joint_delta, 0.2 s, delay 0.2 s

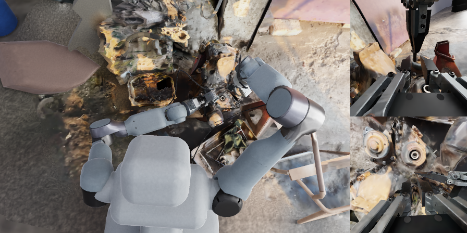R joints -100 -66 34 94 -75 20 30, 538 -282 475, 23 15 -96, -77 63 -9, 12. L joints 17 -75 45 -89 -32 13 -10, 538 -271 454, 57 -81 -16, -81 -52 -28, 18. Camera -49 -39 1575, 35 1 -94, 6 -100 1

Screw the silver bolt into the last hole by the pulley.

R498502498497496498503488 L509533500454499510493501
